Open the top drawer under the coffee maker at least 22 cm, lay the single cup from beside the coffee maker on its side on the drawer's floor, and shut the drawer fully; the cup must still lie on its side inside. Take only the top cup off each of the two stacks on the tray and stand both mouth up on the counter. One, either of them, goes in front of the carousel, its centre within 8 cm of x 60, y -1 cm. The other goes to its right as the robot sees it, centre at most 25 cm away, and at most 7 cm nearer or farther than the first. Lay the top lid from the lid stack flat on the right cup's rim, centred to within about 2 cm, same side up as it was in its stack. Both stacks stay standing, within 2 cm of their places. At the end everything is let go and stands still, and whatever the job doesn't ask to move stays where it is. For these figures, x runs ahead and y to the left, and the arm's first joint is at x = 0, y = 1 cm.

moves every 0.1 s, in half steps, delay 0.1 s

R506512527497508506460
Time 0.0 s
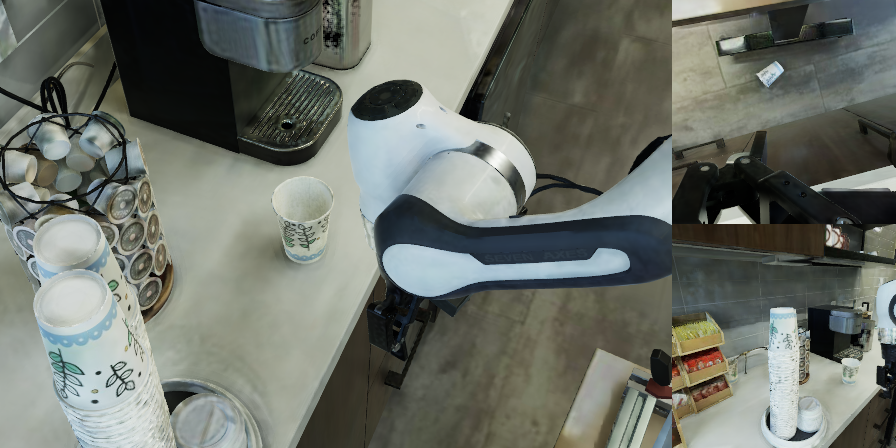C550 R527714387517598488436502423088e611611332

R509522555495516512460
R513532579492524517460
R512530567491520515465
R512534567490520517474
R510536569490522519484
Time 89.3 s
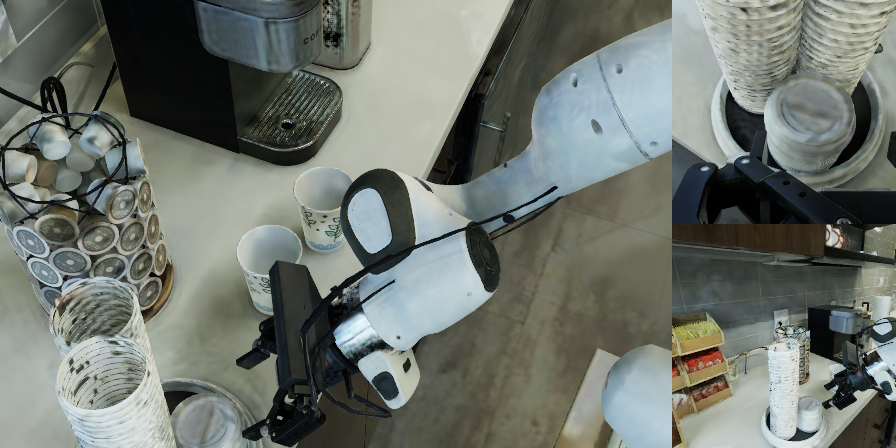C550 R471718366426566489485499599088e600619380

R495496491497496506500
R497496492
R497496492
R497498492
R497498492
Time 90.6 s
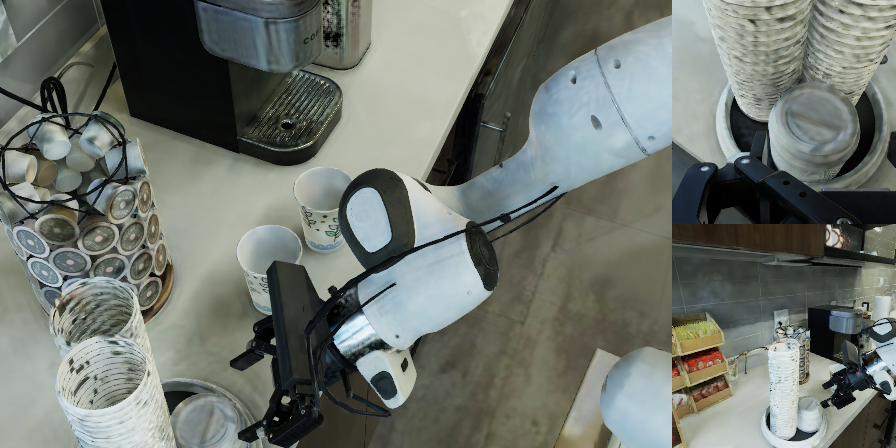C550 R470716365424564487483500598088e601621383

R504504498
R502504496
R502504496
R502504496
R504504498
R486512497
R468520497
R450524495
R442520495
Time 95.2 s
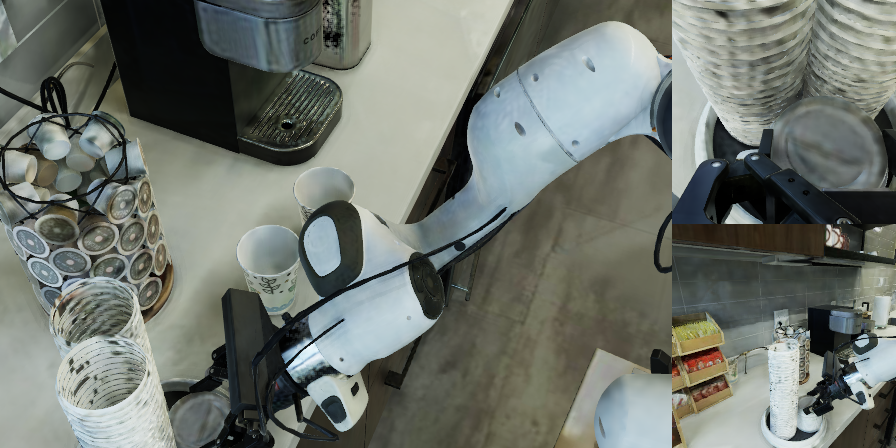C550 R457727364424564487483500599079e587629393

R504500500500500498460
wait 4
R508488501
R512476501
R532454505500504500490
R549436511502508500490
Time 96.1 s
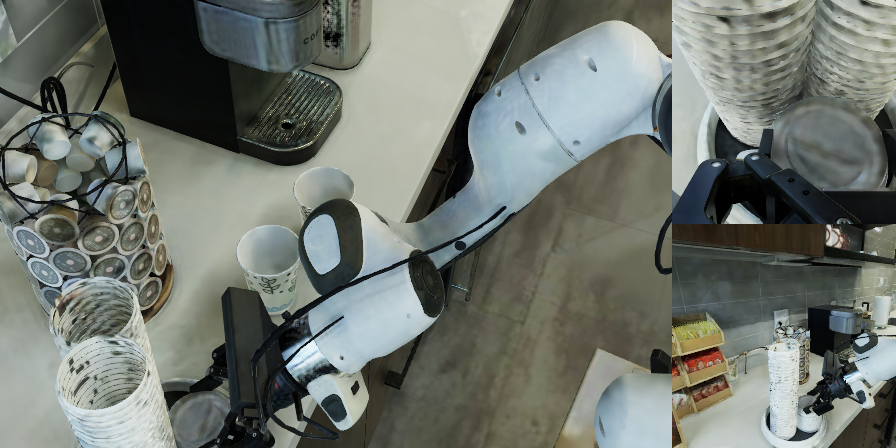C550 R457726364424564487483501599079e589627392

R562434528500518498490
R568444542500526496490
R554464563498536496490
R539478576496540496490
R526492569496536496490
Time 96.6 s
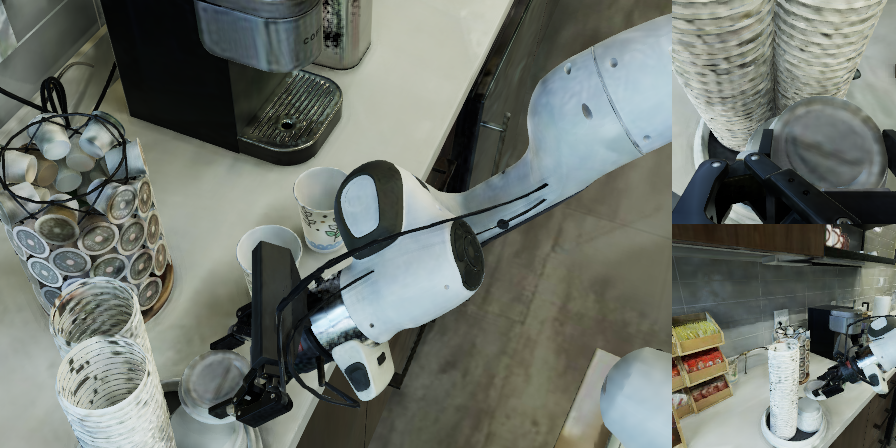C550 R464712372422562496495501600079e600620381

R515492574496536498490
R509488577496540500490
R505488573496538502490
R507488581496540502490e505486462
R508488587498542502490
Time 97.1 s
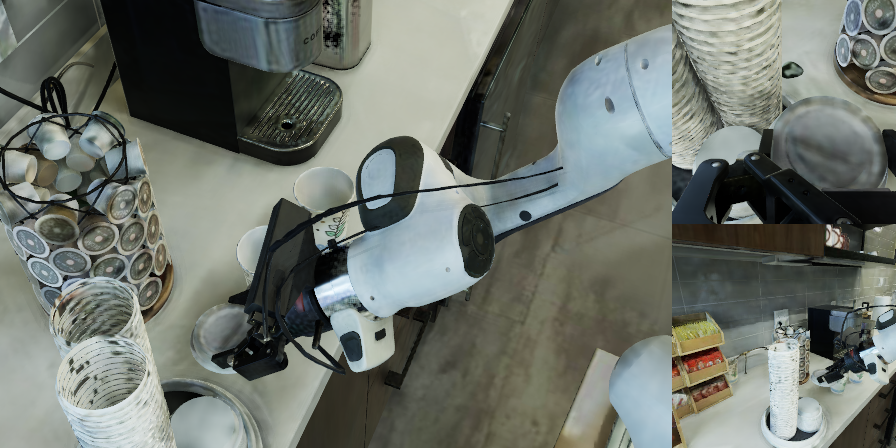C550 R465708386423563511517504598079e602616372

R509490581498538502490
R516492586500538500490
R522494590500540500490
R522496584500538500490
R530500585500538498490
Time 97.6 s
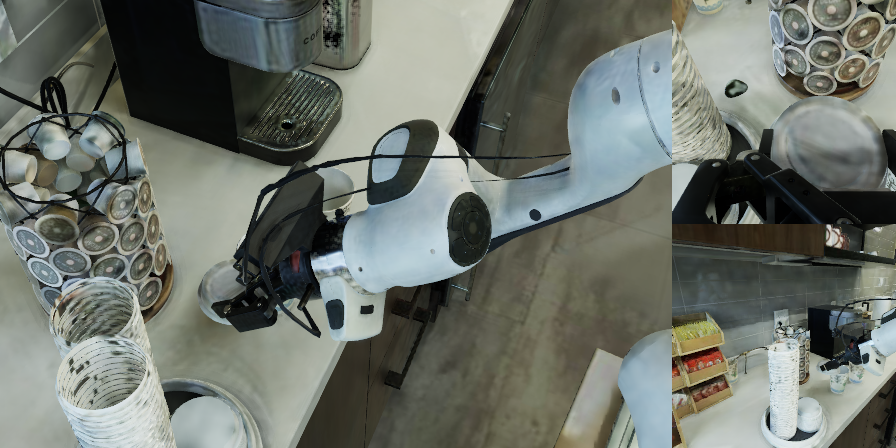C550 R467705401427562527540506592079e602614366

R536504586502538498490
R539506582502536498490
R547510583502536496490
R553512581502536496490
R557514581503536494490
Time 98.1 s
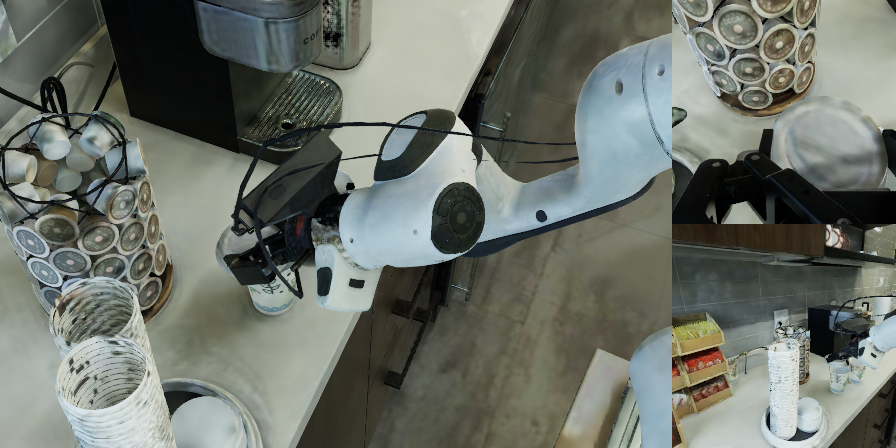C550 R472705418435563543559506580079e601612362

R561514580503536494490
R561514580503536494490
R561514580503536494490
R561516580503536494490
R561516580503536494490
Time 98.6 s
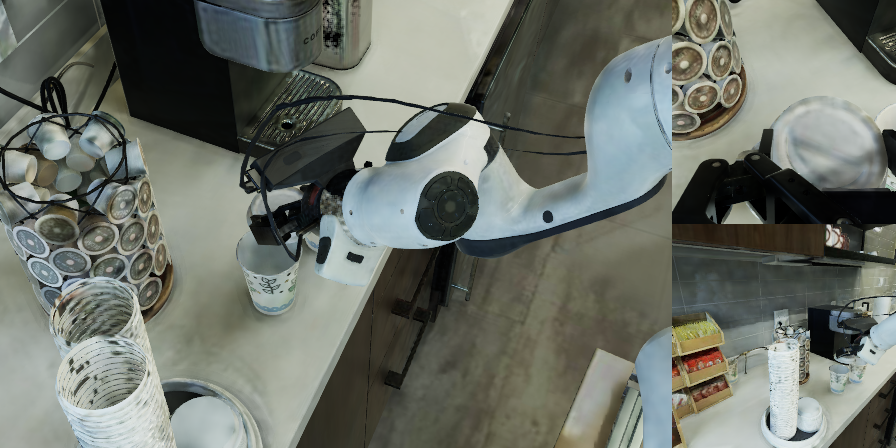C550 R481707434448564557576505565079e602612361

R559514576503534494490
R545510558502526496490
R537508552502524496490e485498491
R532504549502522498490
R530502547504520498490
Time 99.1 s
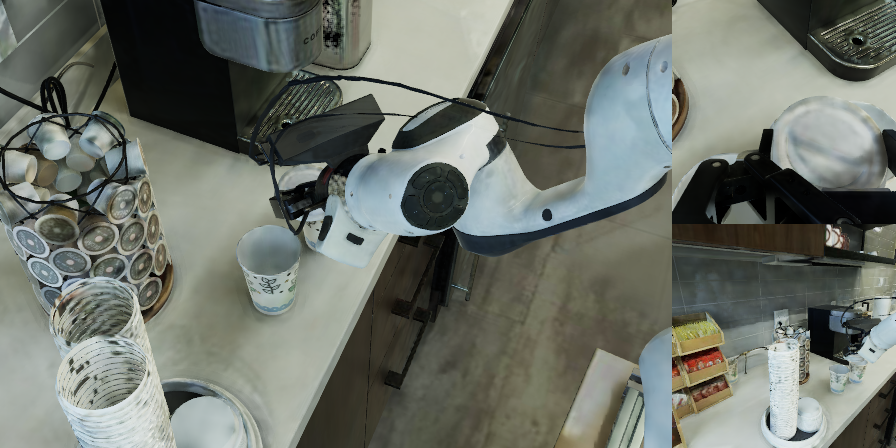C550 R489709445460565565586502551079e601612360

R524500542504518498490
R521500534504516498490
R517500530502516500490
R516500526502514500490
R514498525502512500490
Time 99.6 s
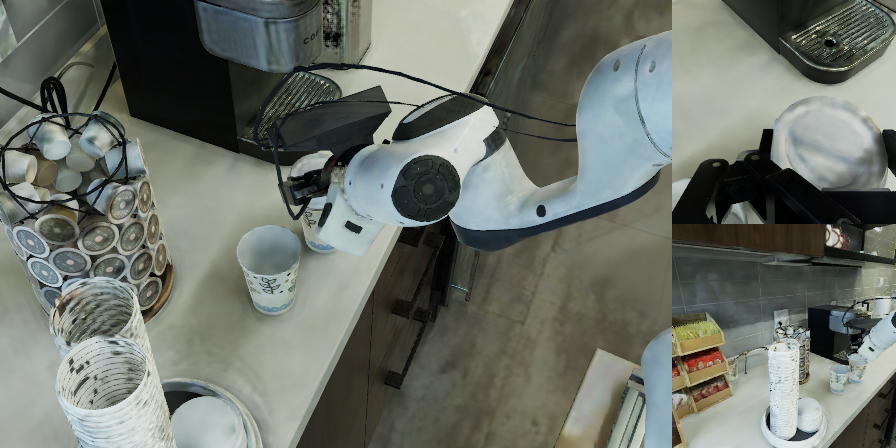C550 R493710451467565568590501544079e598612360

R516498526504512500490
R516498526504512500490
R514498519502510500490
R511498515502508500490
R509496511502506500490
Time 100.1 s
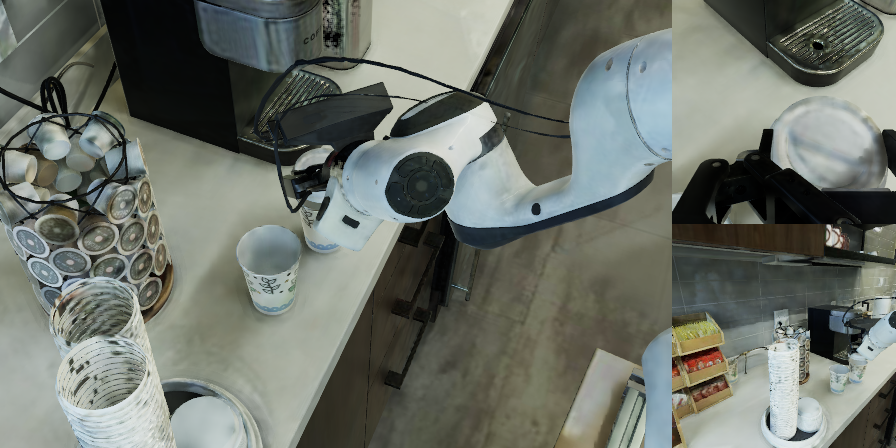C550 R494711454470565569592500540079e596611359

R509496509502506500490
R509496509
R509496507
R507496507
R507496507
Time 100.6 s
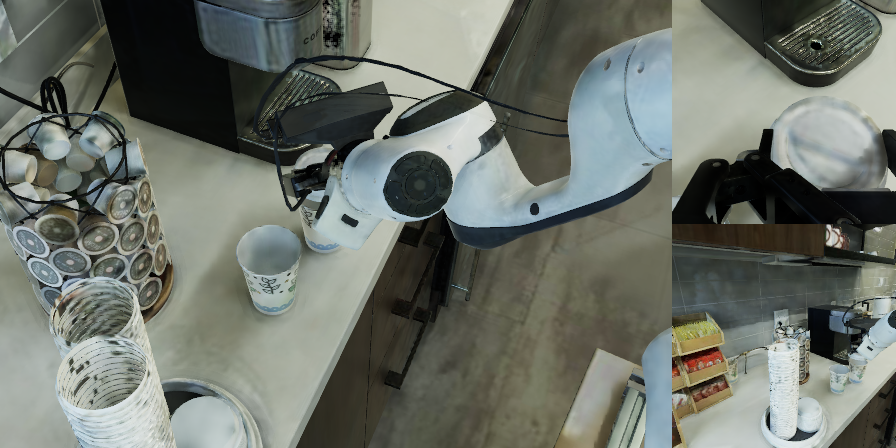C550 R495711455470565570592500539079e596611359

R507496507
R507496507
R507496507
R506496505
R504496502
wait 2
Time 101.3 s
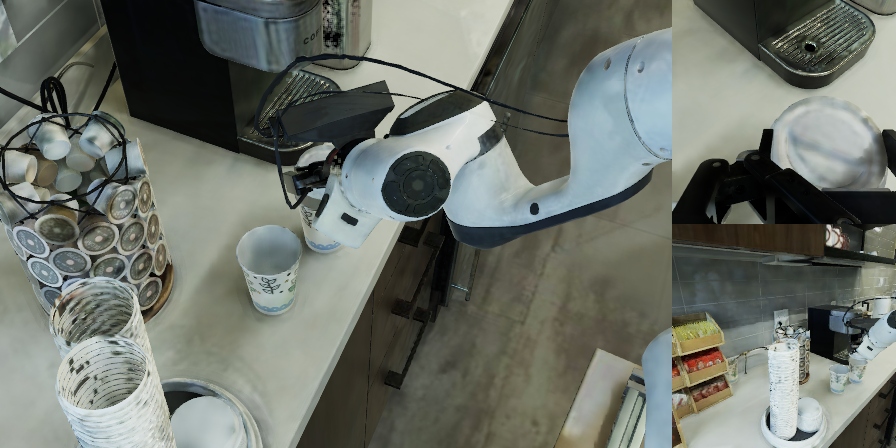C550 R496711456472565571593500537079e596611359

hold
hold
hold
hold
hold
hold
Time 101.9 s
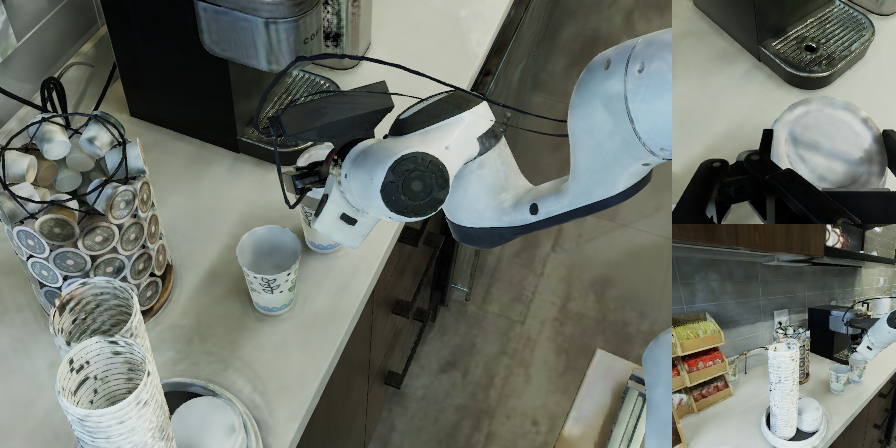C550 R495710456472565571593500537079e596611359

hold
hold
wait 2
R502516498
R502528498
R502538498
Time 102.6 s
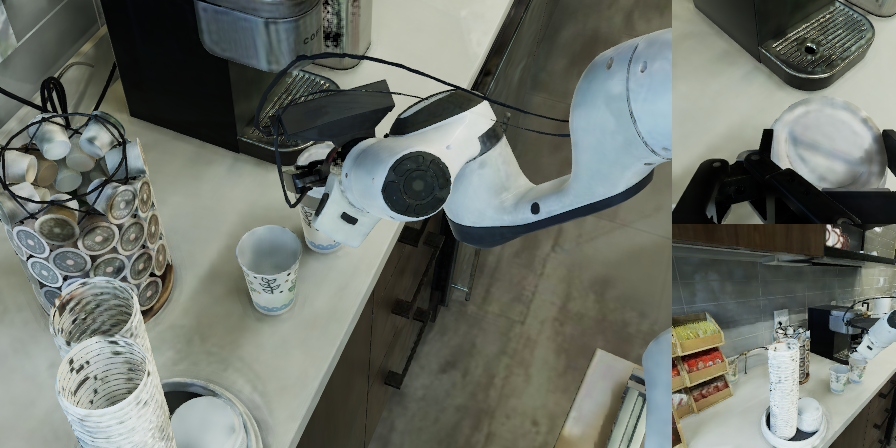C550 R495710456471564571593500537078e596611359

R500546500
R498542502
R496538502
R496530502
R494524503
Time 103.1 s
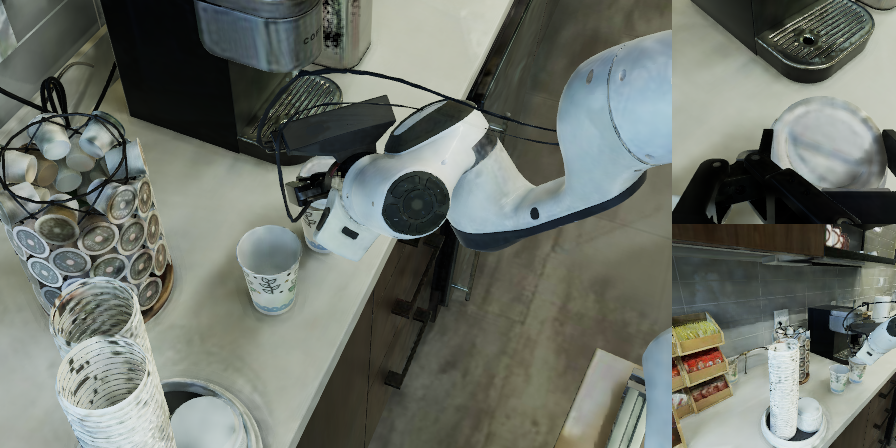C550 R496715455473564572593499536078e592611359

R493518505498498502514
R493514505498496502509
R493512505498496502509
R491510505
R491508505
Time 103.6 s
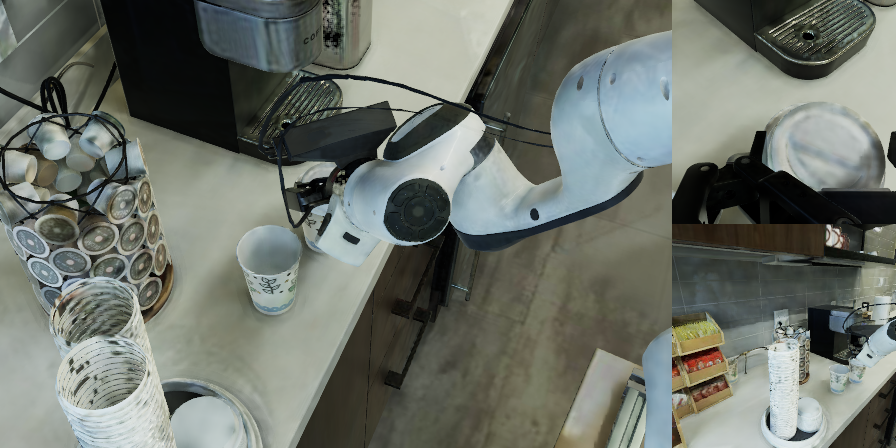C550 R496717455472564572593499536088e590612359

R491508505
R491508505
R491508505
R491508505
R491508505
R493506505
R494486501
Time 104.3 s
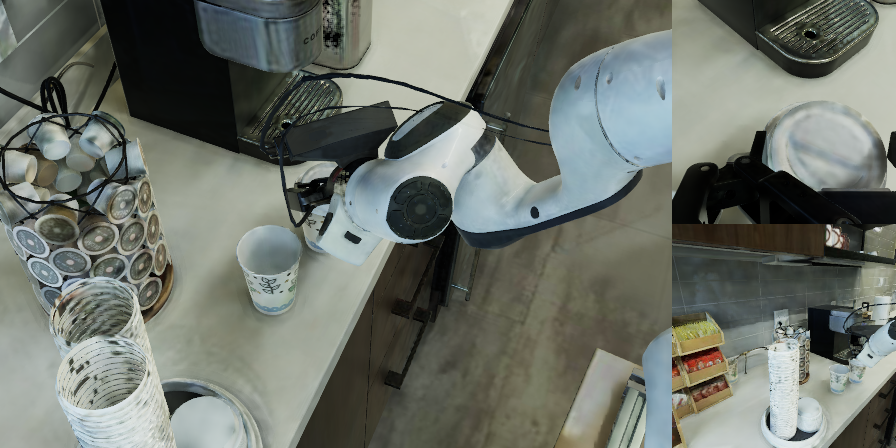C550 R496717455471564571593500537088e590612359

R496466498
R504442482
R513424469
R527406448
R543402430
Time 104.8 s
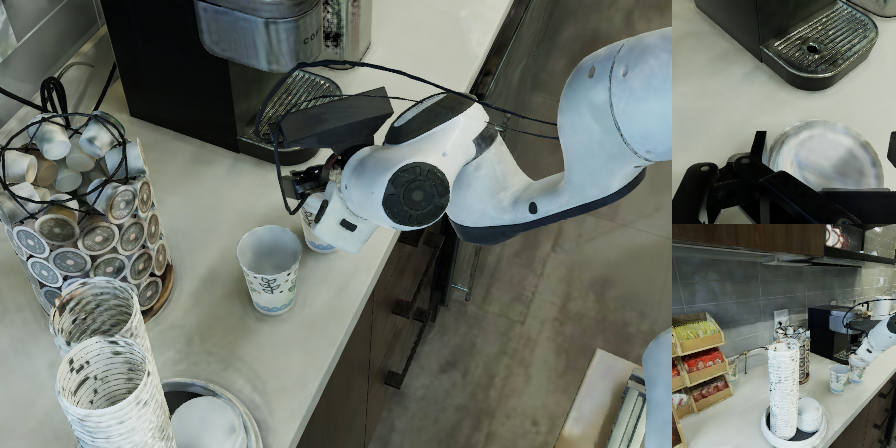C550 R494710456471563572593500538088e595612359

R556400417
R564400411494500497500
R557430429494500495500
R547462446494498495500
R537492463495498493500
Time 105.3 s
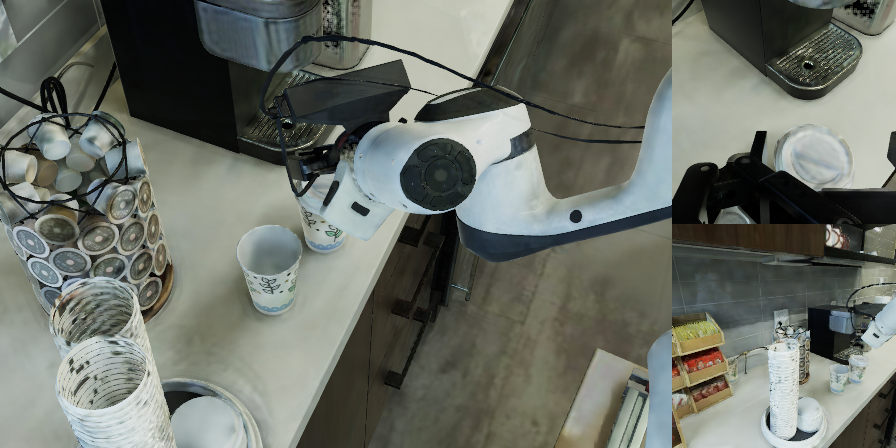C550 R498693447470562572593502537088e618614358

R530506475495500493500
R526510480497502492500
R522508482497502492500
R522506484497502494500
R522506484497502494500
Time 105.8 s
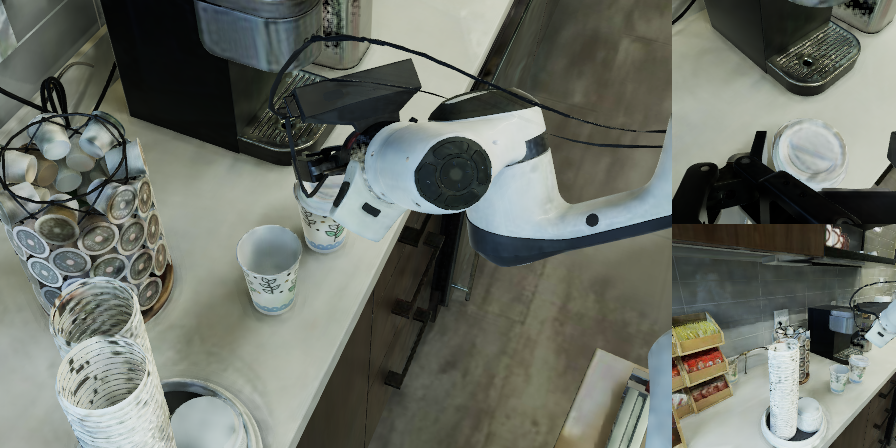C550 R500692445469563572593502538088e623616358

R522506484497502494500
R522506484497502494500
R522506484497502494500
R522506484497502494500
R517504486497500494500
R513500489
R509498495
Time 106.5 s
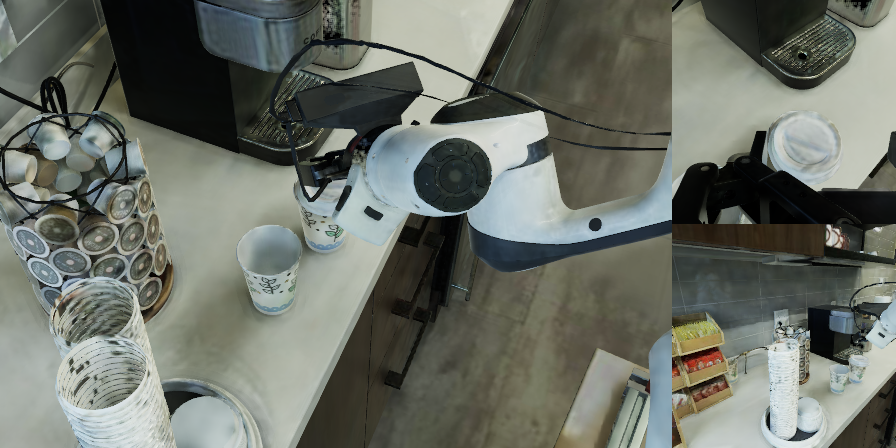C550 R502693443471564571593500537088e624616358

R504498498
hold
hold
hold
hold
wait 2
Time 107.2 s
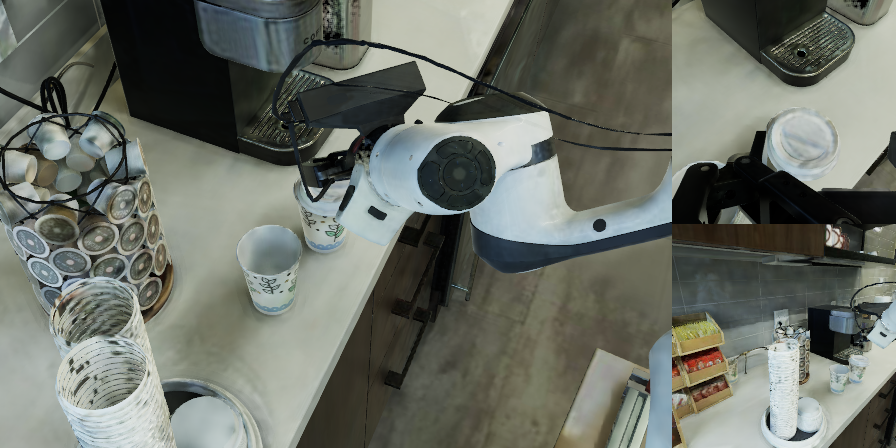C550 R502693443472565571593500537088e625616357

hold
hold
hold
hold
hold
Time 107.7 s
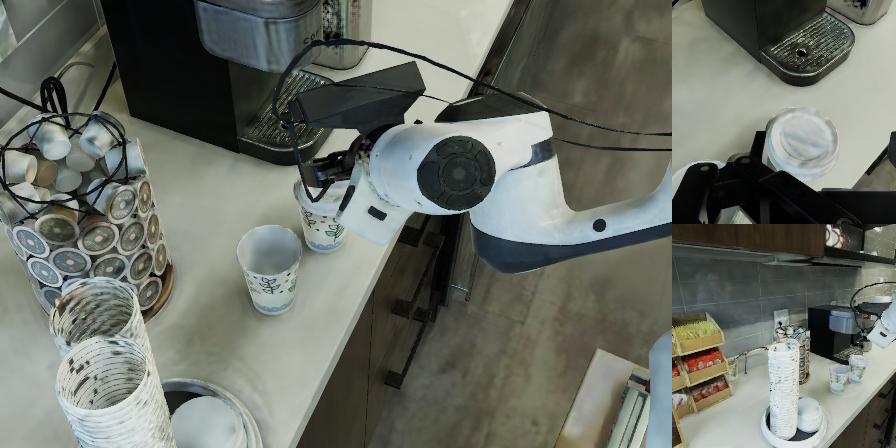C550 R502693443472565571593500537088e625616357

hold
hold
hold
hold
hold
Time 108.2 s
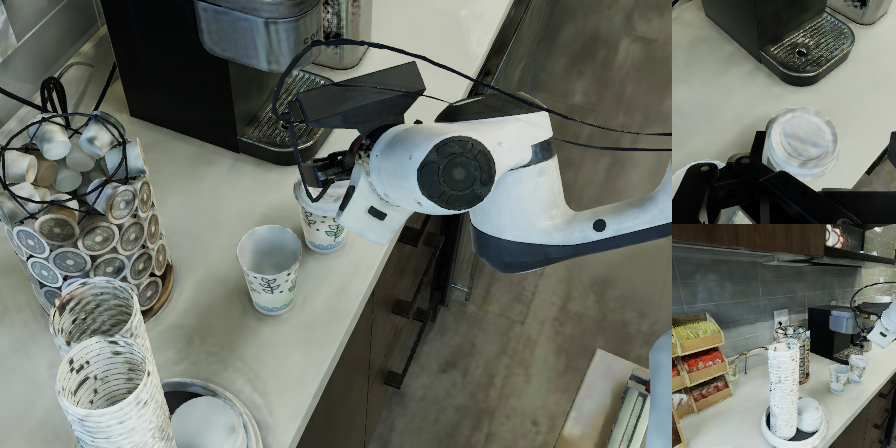C550 R502693443472565571593500537088e625616357

done
